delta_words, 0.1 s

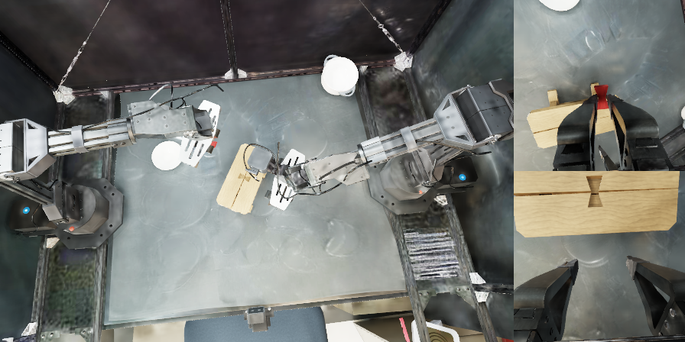R 31 803 227, -37 92 14, 38 1 93, 56. L -131 724 317, 0 97 23, 38 -22 90, 10. Camera 923, -1 95 31, 100 2 0

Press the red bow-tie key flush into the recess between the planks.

R left 12 down 7 near 1 tipaway 0 open 1 L right 0 tipaway 0 close 10
